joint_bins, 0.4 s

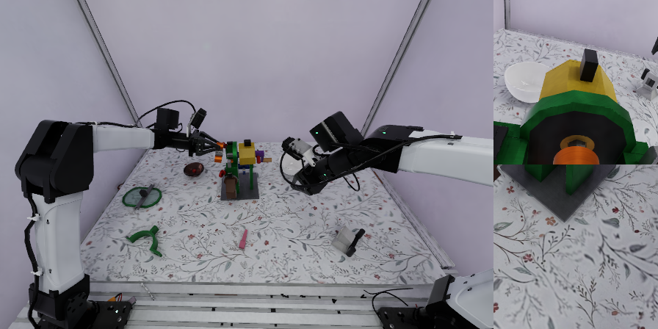R joints 42 86 71 -39 0 -4, 297 -137 197, 41 39 -83, 71 -70 2, 48. L joints -14 123 91 -3 72 21, 456 124 212, 2 -98 -18, -97 -6 22, 26. Camera -74 2 598, 74 3 -67, 2 -100 -2

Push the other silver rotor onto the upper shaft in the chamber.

128 128 128 128 128 128 132 128 128 128 127 128 128 0
